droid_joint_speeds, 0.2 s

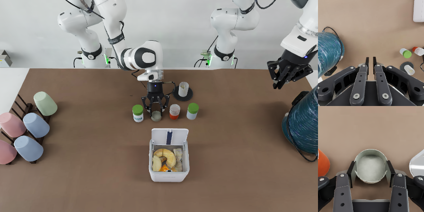R joints 33 17 11 -130 -99 150 129, 469 -16 16, 70 5 -71, 8 -100 0, 48. L joints -10 4 4 -84 -1 91 5, 589 382 374, 3 1 -100, -14 -99 -1, 12. Camera 1058 -30 889, -59 3 -81, 1 100 2

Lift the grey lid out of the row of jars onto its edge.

[0.00, -0.11, 0.02, -0.06, 0.13, 0.02, -0.16, 0.91, 0.00, 0.00, 0.00, 0.00, 0.00, 0.00, 0.00, 0.87]
